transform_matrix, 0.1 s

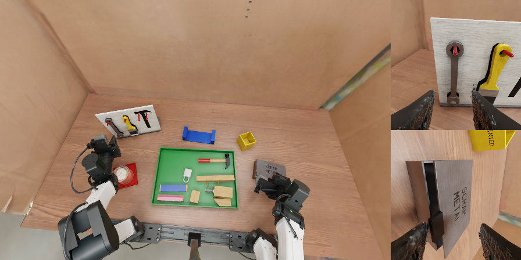R 267 -348 97, 73 -12 -68, 66 -15 74, 56. L 367 433 179, 94 28 -19, 29 -96 1, 43. Camera 62 10 881, 48 3 -87, 8 -100 1
right matrix: 0.189 0.661 0.726 0.267 0.982 -0.146 -0.123 -0.348 0.025 0.736 -0.677 0.097; gripper: 0.056
left matrix: 0.179 0.290 0.940 0.367 0.064 -0.957 0.283 0.433 0.982 0.009 -0.190 0.179; gripper: 0.043

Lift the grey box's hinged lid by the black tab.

right matrix: 0.199 0.746 0.636 0.285 0.980 -0.149 -0.132 -0.355 -0.004 0.649 -0.761 0.126; gripper: 0.051
left matrix: 0.180 0.290 0.940 0.367 0.064 -0.957 0.283 0.433 0.981 0.009 -0.191 0.179; gripper: 0.044
